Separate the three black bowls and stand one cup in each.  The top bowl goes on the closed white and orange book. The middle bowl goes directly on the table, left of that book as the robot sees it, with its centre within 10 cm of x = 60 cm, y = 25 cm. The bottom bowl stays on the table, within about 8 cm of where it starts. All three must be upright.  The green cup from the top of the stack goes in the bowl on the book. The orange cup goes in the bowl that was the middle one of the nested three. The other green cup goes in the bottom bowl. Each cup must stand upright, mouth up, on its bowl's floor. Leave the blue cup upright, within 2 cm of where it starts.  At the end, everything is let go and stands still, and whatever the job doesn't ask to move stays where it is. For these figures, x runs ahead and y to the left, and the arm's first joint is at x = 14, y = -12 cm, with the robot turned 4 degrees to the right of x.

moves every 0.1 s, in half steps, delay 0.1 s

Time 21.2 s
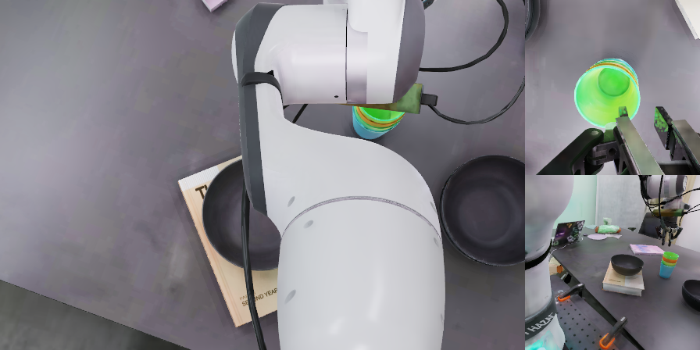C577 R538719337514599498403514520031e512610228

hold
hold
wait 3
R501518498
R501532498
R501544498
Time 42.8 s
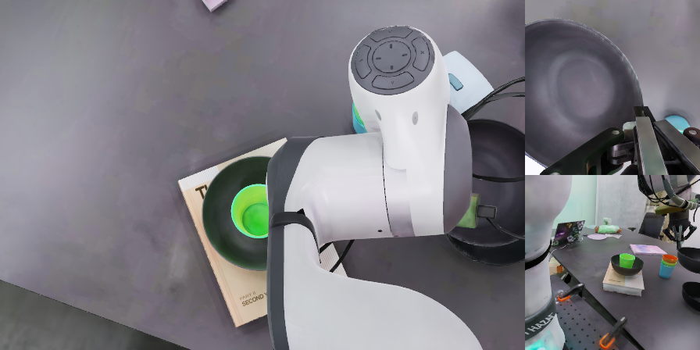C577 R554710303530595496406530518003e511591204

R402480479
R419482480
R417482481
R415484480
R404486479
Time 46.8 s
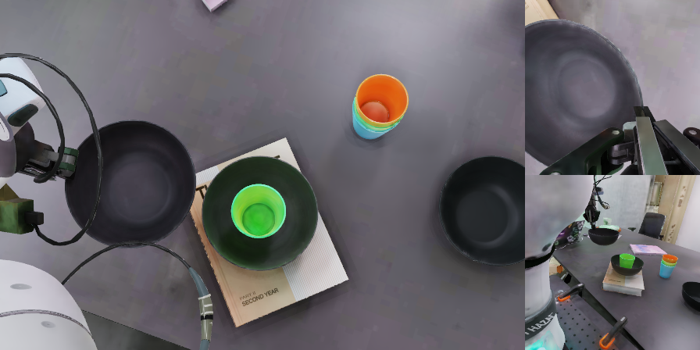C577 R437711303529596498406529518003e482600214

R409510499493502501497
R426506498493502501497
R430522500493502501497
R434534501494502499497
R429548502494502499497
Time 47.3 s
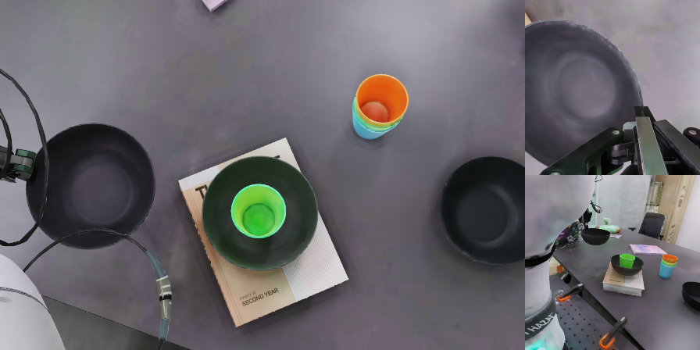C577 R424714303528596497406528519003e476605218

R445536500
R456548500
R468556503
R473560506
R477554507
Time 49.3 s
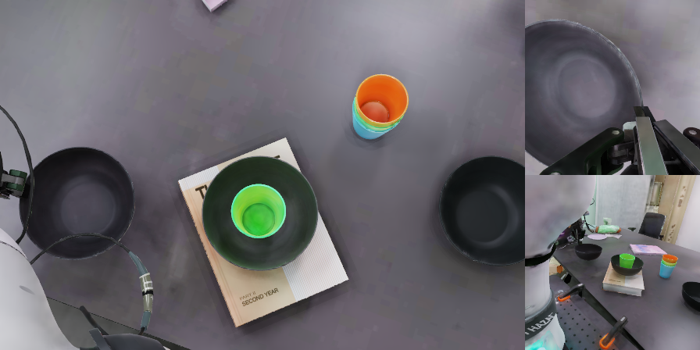C577 R413741302529596494406529519003e467622229

R497496503
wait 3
R501514498
R500526500
R500532500
R499530502
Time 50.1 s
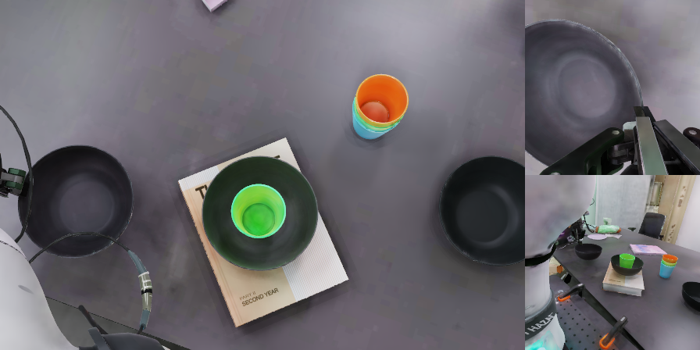C577 R413742303528596494406529519003e467622229

R497524501
R497520503
R497518503
R498518504
R499518502
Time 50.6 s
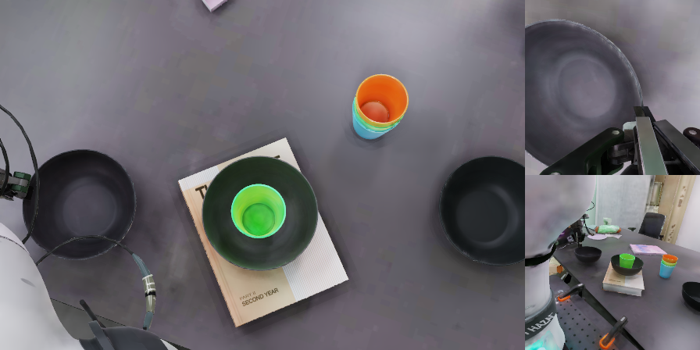C577 R412746302528596494406529518003e466625230

R501514503
R500508504
R500504504
hold
hold
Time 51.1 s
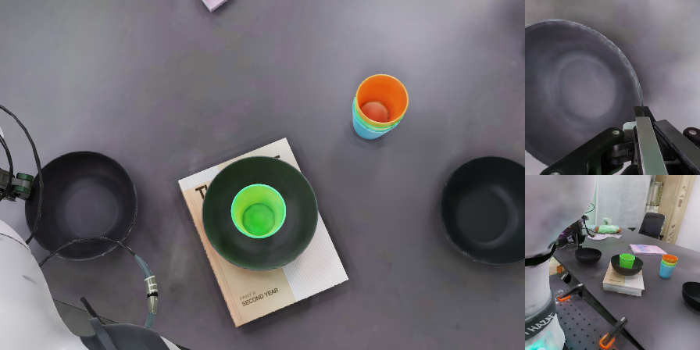C577 R412749302528596494406529518003e466626230

hold
R499500502502500501528
R500500500502500501528
R500500500500500500526
R501500498500502500517
R499500497500502500508
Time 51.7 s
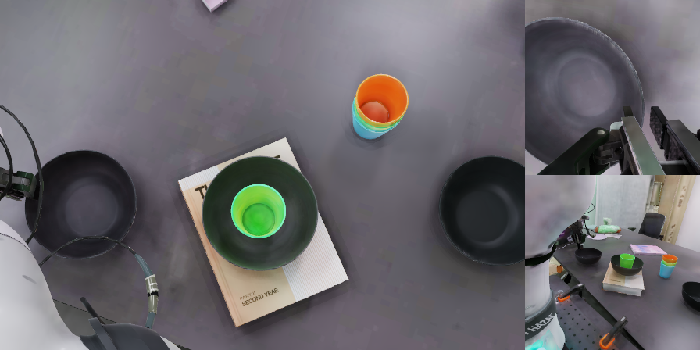C577 R412748303528596495406528518027e466626230

hold
hold
R496486498
R492472499
R490444502
R492418503
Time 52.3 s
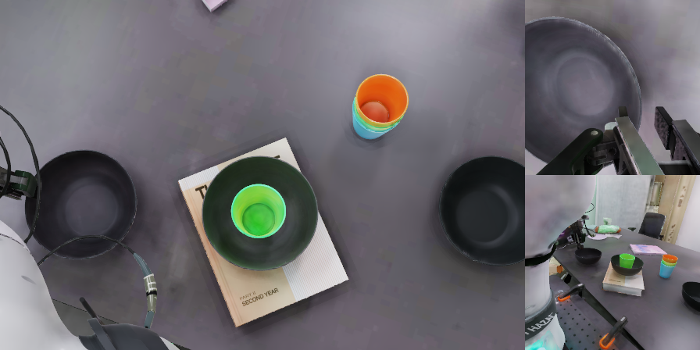C577 R411748304528596496406528519031e466625230

R526414505
R557422505496500500500
R576438505493498501500
R600458502492498503500
R610470498490496502500
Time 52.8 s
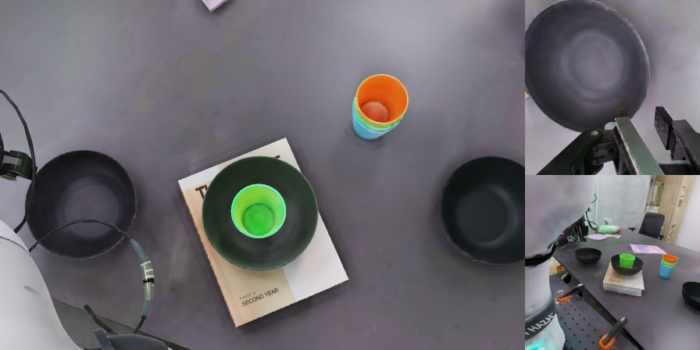C577 R415736309527596498406527521031e469621229

R611476497491496505500
R577482490493496506500
R573484489495496507500
R575482489495494507500
R588482495495494507500
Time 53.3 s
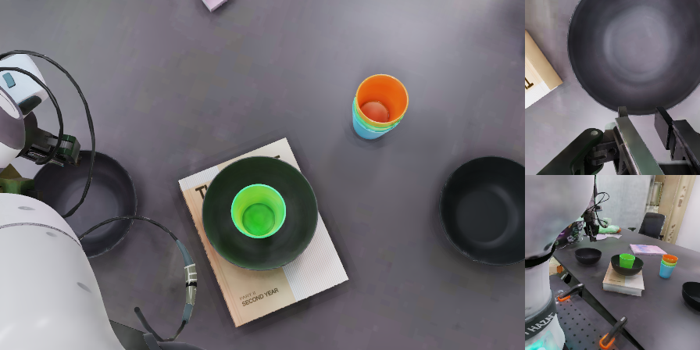C577 R432733313528596497406528522031e476615228

R569482491495494507500
R574482496496496509500
R577482495496496509500
R587480497496496509500
R569484493496494509500
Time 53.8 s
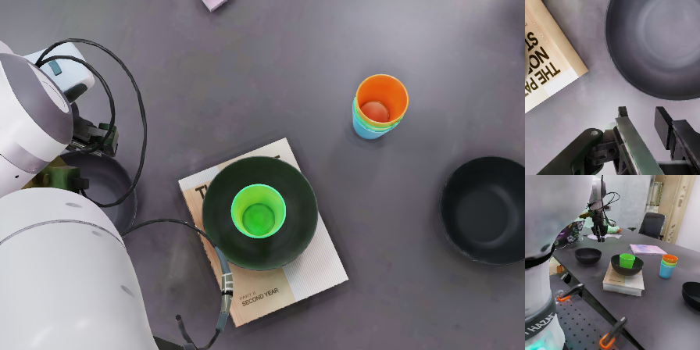C577 R446731316527596497406527521031e482612227

R570482494496494509500
R574482496496494509500
R584482498496494509500
R564484493496496509500
R568484495496496509500
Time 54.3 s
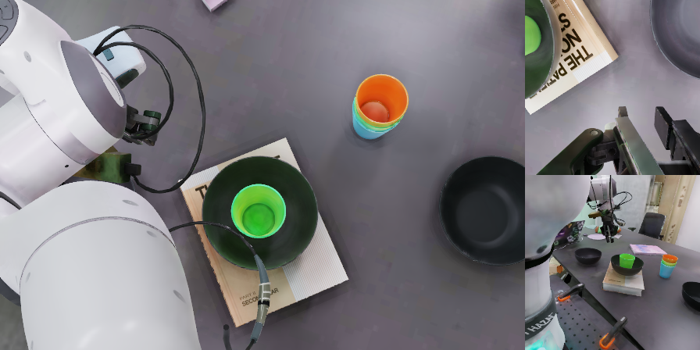C577 R460729320525597497406525521031e488609226

R570484496498494510500
R581482499498494510500
R564484493499494508500
R568484495499496508500
R570484496499496508500
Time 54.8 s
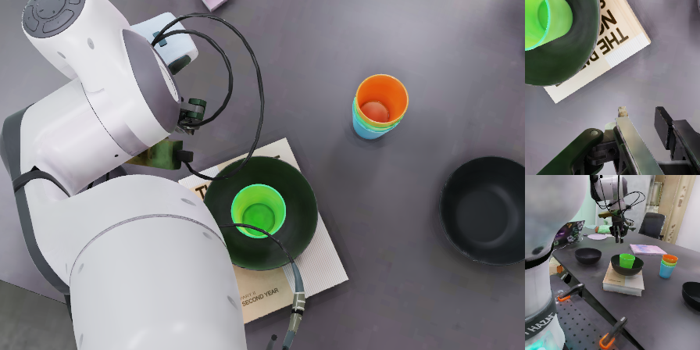C577 R474727323523597497405523521031e493607225

R579482500498494510500
R561486496496494509500
R564484498498494510500
R568484499498494510500
R579482504498494510500
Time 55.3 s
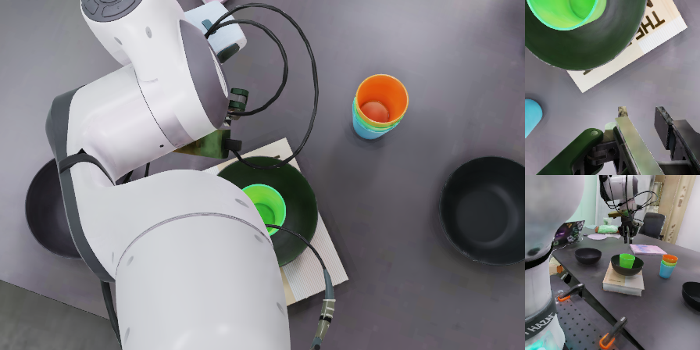C577 R487726326521598497405521521031e498606225

R559486500499496508500
R562484503499496508500
R565484507499494508500
R575482513500494511500
R559484511500494509500
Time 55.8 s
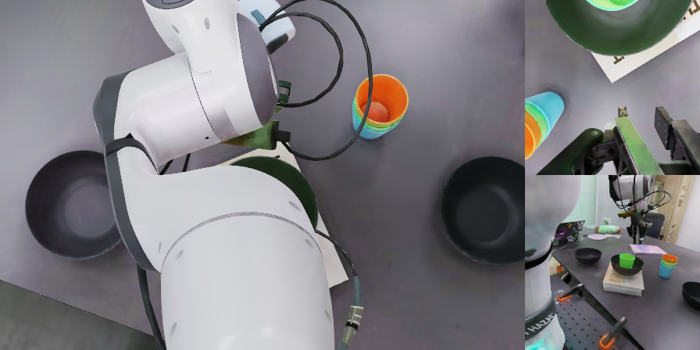C577 R501724328520598497404520521031e502605225

R564484513500496509500
R565484516499496508500
R574484520499494508500
R556488516499494508500
R561494516498494510500
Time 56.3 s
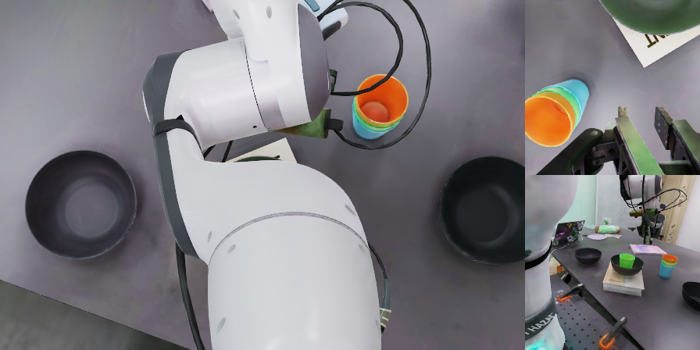C577 R515721331519598498404519521031e506606225

R561500516496496509500
R564502519496496509500
R560502518497496507500
R550508516497496507500
R537512510495494507500
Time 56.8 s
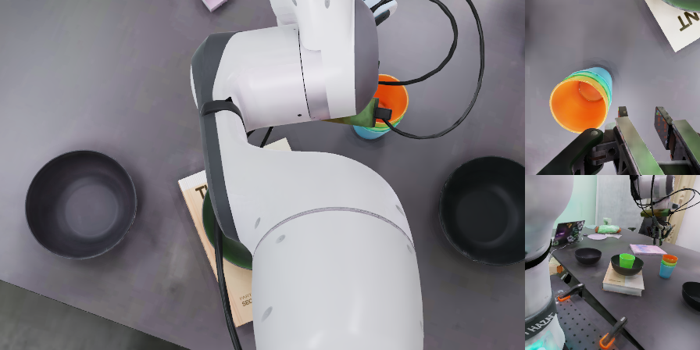C577 R528720335517598499404517522031e510607226

R527514508494494508500
R521514507494494508500
R519512506495496507500
R518510504495496507500
R516508503495496507500
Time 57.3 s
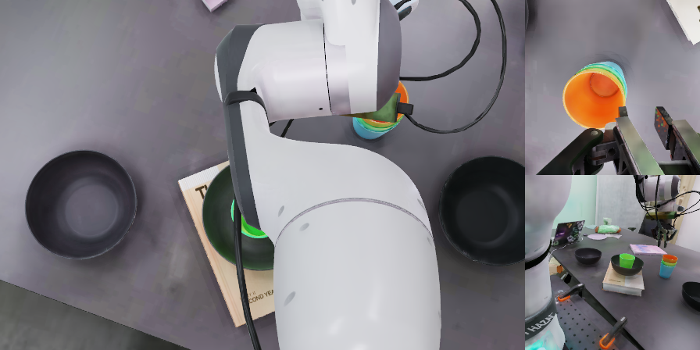C577 R533722336517599499404517521031e513610228

R516508503497496507500
R516506503497496507500
R511504500497496507500
R506504501497496507500
R501502498497494507500
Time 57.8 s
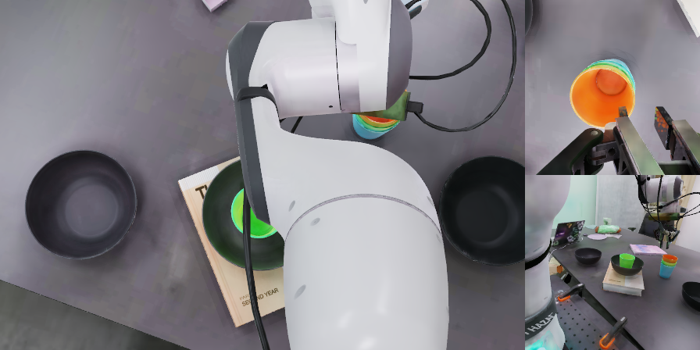C577 R536723337517599499404517522031e514611229

R498502499495494507500
R499502497495496507500
R501520498495496507500
R506536496496496505500
R508544497
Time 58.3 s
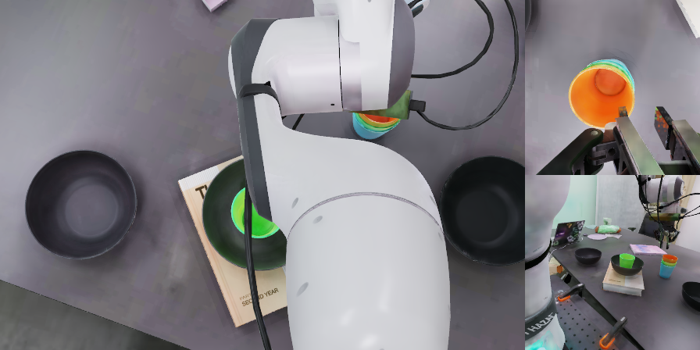C577 R536724337515599498403515520031e514612229

R507540499
R507534505
R505526509
R505522509
R505522509
